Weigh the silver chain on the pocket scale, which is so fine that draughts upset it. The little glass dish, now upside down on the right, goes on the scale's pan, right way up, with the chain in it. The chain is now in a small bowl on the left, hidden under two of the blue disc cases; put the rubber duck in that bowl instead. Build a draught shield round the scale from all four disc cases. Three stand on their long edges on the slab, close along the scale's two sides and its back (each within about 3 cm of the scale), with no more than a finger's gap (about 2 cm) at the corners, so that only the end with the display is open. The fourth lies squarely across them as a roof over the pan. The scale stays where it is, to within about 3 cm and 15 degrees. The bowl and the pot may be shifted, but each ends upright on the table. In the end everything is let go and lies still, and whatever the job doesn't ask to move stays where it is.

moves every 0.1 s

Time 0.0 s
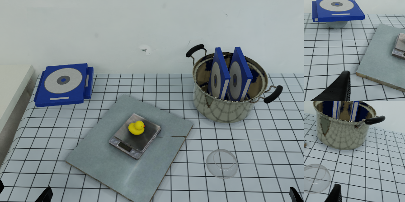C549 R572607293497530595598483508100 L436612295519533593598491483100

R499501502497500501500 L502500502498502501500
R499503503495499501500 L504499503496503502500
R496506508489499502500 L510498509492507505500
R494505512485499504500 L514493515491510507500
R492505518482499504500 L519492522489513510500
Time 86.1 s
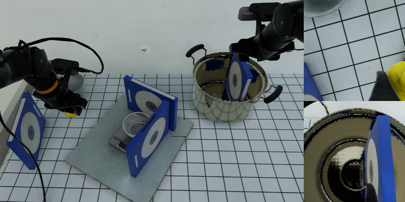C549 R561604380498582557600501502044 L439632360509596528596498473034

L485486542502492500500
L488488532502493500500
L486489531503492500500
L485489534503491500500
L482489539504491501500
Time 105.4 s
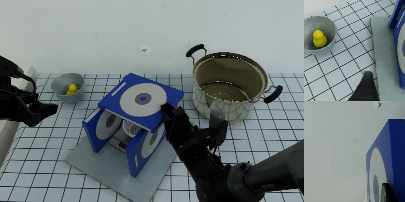C549 R504611343462507592508600495015 L436602340540566563585500447059

R497501499
R497501499500498499540
R497500499500498499540
R498501499500498499540
R499501499500499500524
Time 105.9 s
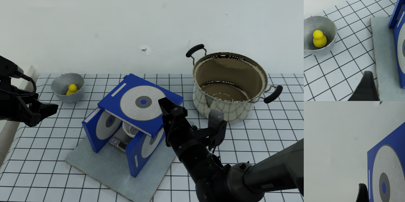C549 R503611342460507592509600496060 L436602340540566563585499447059

R500501500500500500509
hold
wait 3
R502501497
R503500495499500499500
R506499489497500499500
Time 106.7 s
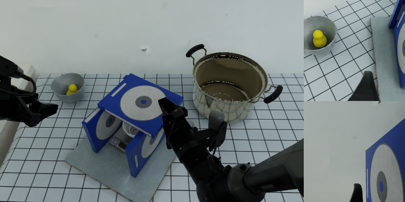C549 R504612341460508591510599496065 L436602340540566563585499447059

R508497484496500499500
R510494478495501498500
R513494476493501497500
R516488473491502495500
R517483471489502494500
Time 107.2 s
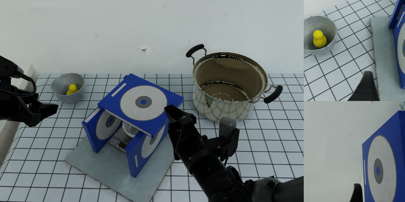C549 R507608332460516591512599488065 L436602340540566563585499447059

R516481470488501493500
R515482470487500493500
R511489476489499495500
R507494482492499496500
R503499490495499498500
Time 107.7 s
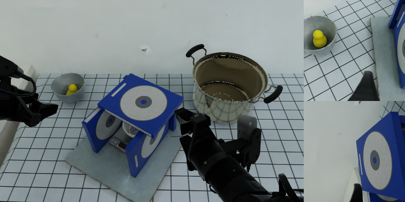C549 R512601323463529588517596476065 L436602340540566563585499447059

R501500494497499498500
R500501497
R499500497
R499499498
R499499498
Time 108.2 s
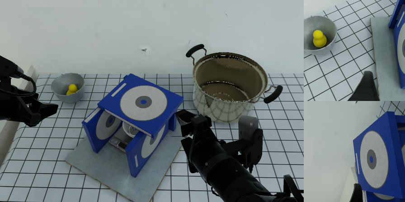C549 R513601322463531588519595475065 L436602340540566563585499447059

R499499498
hold
hold
hold
hold
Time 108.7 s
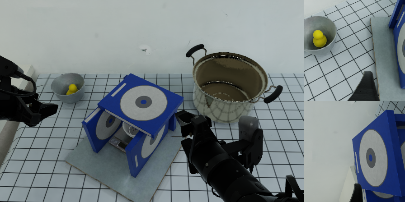C549 R512601321463532587519595474065 L436602340540566563585499447059

hold
hold
hold
hold
hold
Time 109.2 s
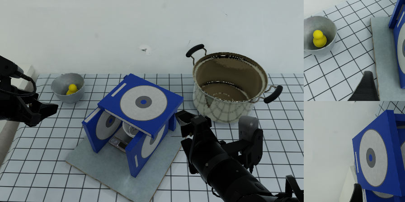C549 R512601321463532587519595474065 L436602340540566563585499447059

hold
hold
hold
hold
hold
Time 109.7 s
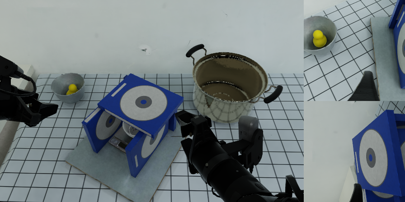C549 R512601321463532587519595474065 L436602340540566563585499447059

done
